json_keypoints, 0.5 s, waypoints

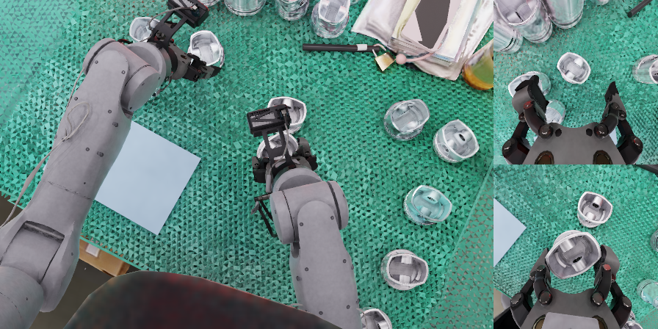R 415 16 98, 45 30 -84, 56 -83 0, 85. L 555 237 91, 58 -19 -79, -31 -95 0, 108. Camera 203 3 1075, 18 6 -98, 34 -94 0
{"right": {"points": [361.7, -19.7, 198.7, 386.0, 59.6, 97.4, 444.6, -27.4, 97.7]}, "left": {"points": [485.3, 259.6, 186.0, 535.0, 176.0, 90.9, 574.7, 297.9, 90.8]}}

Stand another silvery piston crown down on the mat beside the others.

{"right": {"points": [372.4, -13.2, 154.2, 408.1, 49.7, 53.1, 444.4, -4.1, 53.2]}, "left": {"points": [515.2, 250.1, 134.2, 564.9, 166.7, 39.0, 604.5, 288.3, 39.0]}}
